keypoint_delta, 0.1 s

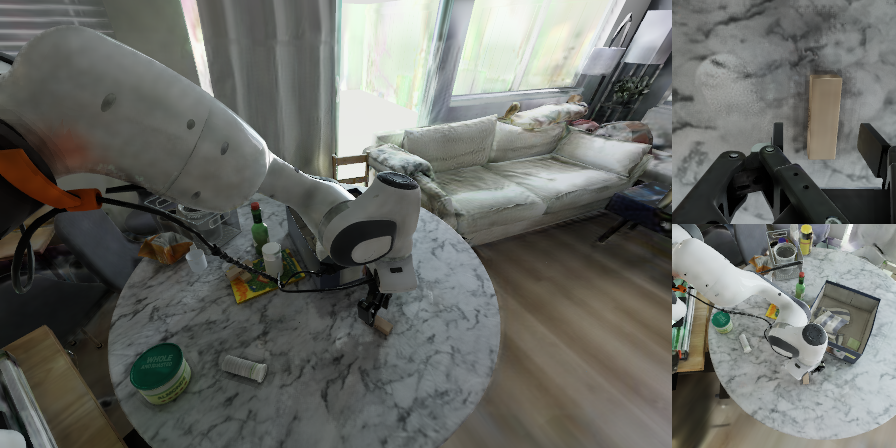R 103 535 390, 0 100 0, 63 -1 78, 58. Camera 583, 1 59 81, 100 -2 0

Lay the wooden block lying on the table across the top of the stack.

R505508507503499502498500494
